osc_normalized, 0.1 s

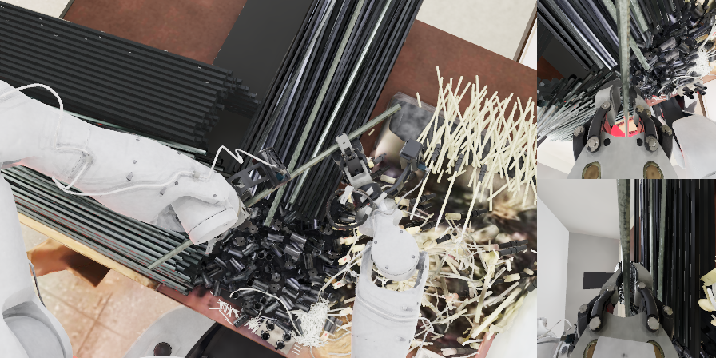R 568 94 235, 60 78 -21, 8 -32 -95, 14. L 359 183 195, 27 -8 -96, -40 -91 -3, 12. Camera 224 31 1216, 20 14 -97, 56 -83 0

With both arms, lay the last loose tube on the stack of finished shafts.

[0.033, 0.038, -0.005, 0.003, 0.001, 0.061, 0.90, 0.014, -0.016, -0.001, -0.017, 0.004, 0.062, 0.99]
